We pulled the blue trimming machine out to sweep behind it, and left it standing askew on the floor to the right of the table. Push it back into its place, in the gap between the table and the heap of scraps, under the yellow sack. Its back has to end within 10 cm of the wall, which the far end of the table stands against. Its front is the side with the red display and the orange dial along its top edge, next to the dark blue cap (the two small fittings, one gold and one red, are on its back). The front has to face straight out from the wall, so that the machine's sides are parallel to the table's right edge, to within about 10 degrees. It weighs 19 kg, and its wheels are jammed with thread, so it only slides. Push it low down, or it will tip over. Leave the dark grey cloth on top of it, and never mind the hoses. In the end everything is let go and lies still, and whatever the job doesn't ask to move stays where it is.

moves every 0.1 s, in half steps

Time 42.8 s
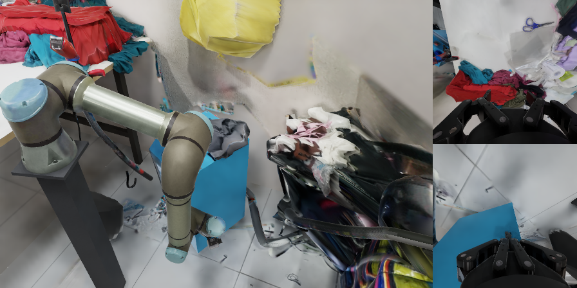C540 R483820471480582553407500463000 L244562549509588547402501518087

R487498504
R487496504
R487496504
R487498504
R489498505
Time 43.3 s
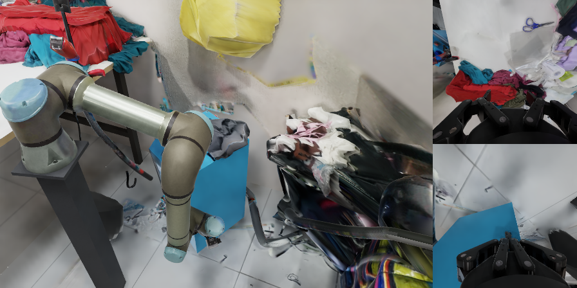C540 R482819471480582553407500463000 L244562549509588547402501518087

R487498506
R487496506
R487496506
R487496504
R487496504
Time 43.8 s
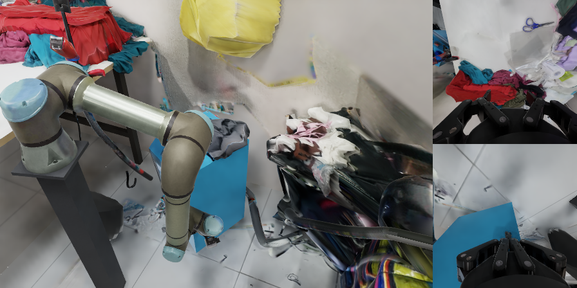C540 R481818472479582553407500463000 L244562549509588547402501518087

R487494504
R487494506
R487494506
R487496506
R487496506
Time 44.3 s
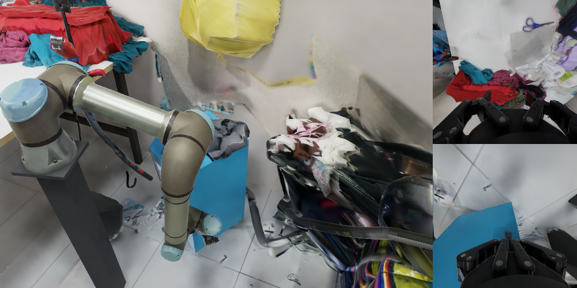C540 R480817472479582553407500463000 L244562549509588547402501518087

R487496506
R487494506
R487494506
R487494506
R487494506500502500500
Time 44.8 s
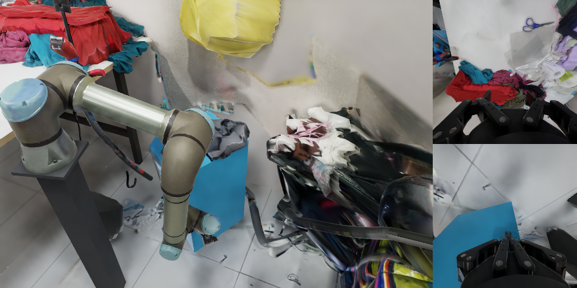C540 R478816472480582553407500464000 L244562549509588547402501518087

R485494506
R485494506
R485496506
R485494506
R483494506
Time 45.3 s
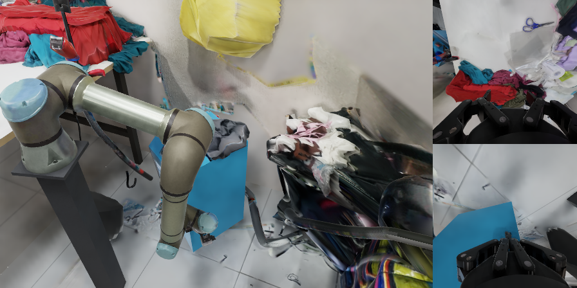C540 R477815472481583553407501464000 L244562549509588547402501518087

R483494508
R485494508
R485494508
R483494508
R483494508
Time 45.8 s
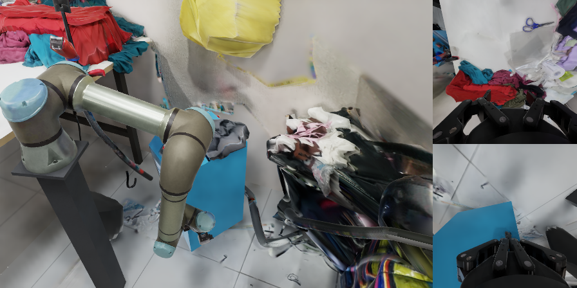C540 R474814473481583553407501464000 L244562549509588547402501518087

R485494506
R485494506
R485494506500502502500
R483494508
R485494508
